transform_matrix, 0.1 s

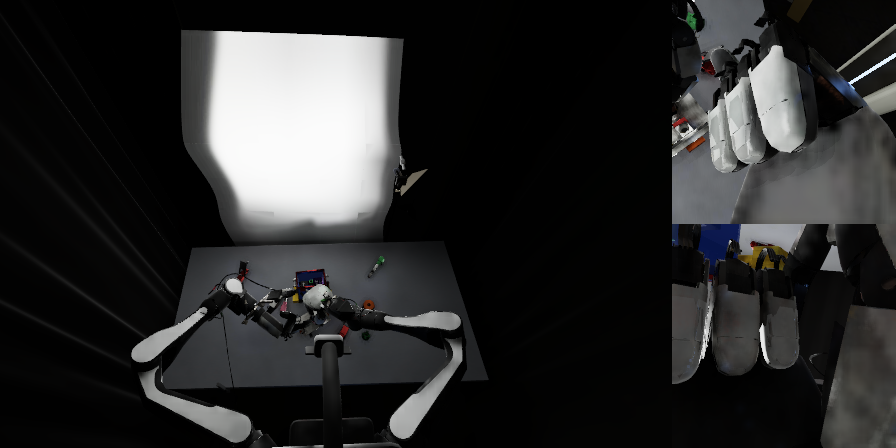R 384 40 88, -29 46 -84, -85 -52 1, 7, tips 32 90 72, 33 57 77, 25 75 10, 40 75 -2, 55 74 -17. L 365 74 219, 54 -57 -62, -83 -47 -30, 90, tips 27 -134 72, 31 -16 78, 16 -73 11, 30 -72 -4, 44 -72 -18. Camera -43 -9 1192, 62 -3 -79, -2 -100 3
right matrix: 0.435 -0.852 -0.290 0.384 -0.721 -0.523 0.455 0.040 -0.539 0.011 -0.842 0.088; gripper: 0.007; thumb: 0.032 0.090 0.072; index: 0.033 0.057 0.077; middle: 0.025 0.075 0.010; ring: 0.040 0.075 -0.002; little: 0.055 0.074 -0.017
left matrix: 0.121 -0.833 0.540 0.365 -0.677 -0.468 -0.569 0.074 0.726 -0.296 -0.620 0.219; gripper: 0.090; thumb: 0.027 -0.134 0.072; index: 0.031 -0.016 0.078; middle: 0.016 -0.073 0.011; ring: 0.030 -0.072 -0.004; little: 0.044 -0.072 -0.018

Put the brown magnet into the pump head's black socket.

right matrix: 0.442 -0.847 -0.297 0.385 -0.715 -0.532 0.453 0.039 -0.542 0.012 -0.840 0.085; gripper: 0.000
left matrix: 0.121 -0.833 0.540 0.365 -0.676 -0.468 -0.569 0.074 0.726 -0.296 -0.620 0.219; gripper: 0.095; thumb: 0.027 -0.133 0.072; index: 0.031 -0.017 0.078
